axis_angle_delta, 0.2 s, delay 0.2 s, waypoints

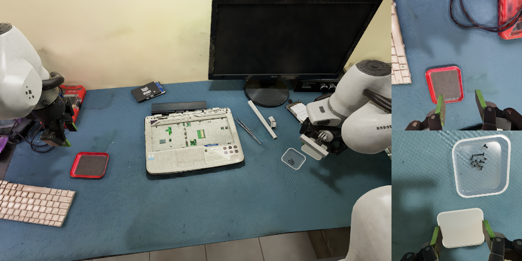R 400 -446 7, 0 0 -100, 74 67 0, 67. L 455 315 115, 0 0 -100, 99 -14 0, 51. Camera 6 -6 723, 58 -6 -81, -11 -99 0

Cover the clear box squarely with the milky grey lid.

right position: -0.1 0.0 0.6; rotation: 0.91 0.10 -0.40 0.7; gripper: 2.6
left position: -0.2 1.7 3.2; rotation: 0.74 0.61 -0.29 0.3; gripper: 8.8
